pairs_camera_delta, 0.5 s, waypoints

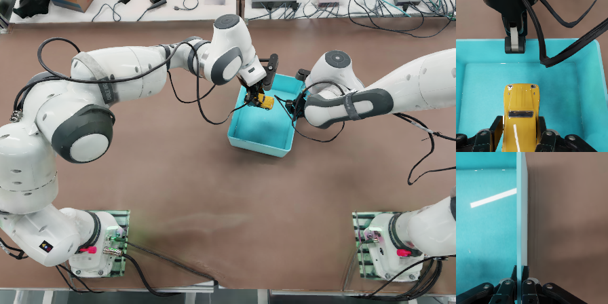R 264 -135 1070, -10 33 94, 96 27 1, 5. L 114 -195 1007, 35 41 84, -28 90 -33, 43. Camera 1048, -3 -34 -94

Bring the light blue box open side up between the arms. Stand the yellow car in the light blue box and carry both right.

R: position x=+0 y=-2 z=+6 rotation rx=+1.0 ry=+0.8 rz=+0.6 grip=-5 | L: position x=+15 y=-1 z=+8 rotation rx=+0.8 ry=-2.0 rz=-0.2 grip=-41
